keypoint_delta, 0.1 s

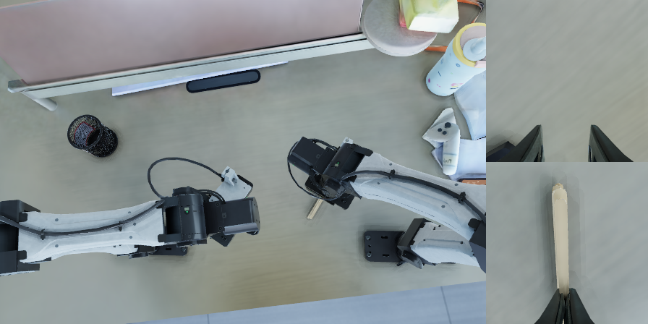R 121 822 128, 0 100 0, 84 0 -54, 5. L -115 756 64, 8 99 13, 84 0 -54, 32. Camera 860, -9 97 24, 100 10 0

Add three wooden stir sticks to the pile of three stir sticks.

R497508501506501496498500501 L500500500504500498496500502
